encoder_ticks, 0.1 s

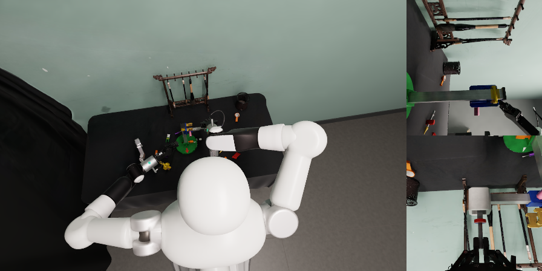R joints 126 19 -127 -107 -22 8 52, 519 -39 270, 72 7 -69, -6 100 4, 6. L joints -25 67 58 -97 -138 24 -31, 435 147 195, 55 -83 -1, 0 -2 100, 21. Camera -40 21 1267, 43 -2 -90, -10 -99 -2
3485,2268,598,829,1801,2140,2641,6,1766,2811,2705,942,483,2317,1696,21

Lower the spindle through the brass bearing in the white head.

3474,2266,594,828,1793,2152,2639,0,1766,2811,2705,942,483,2317,1696,21
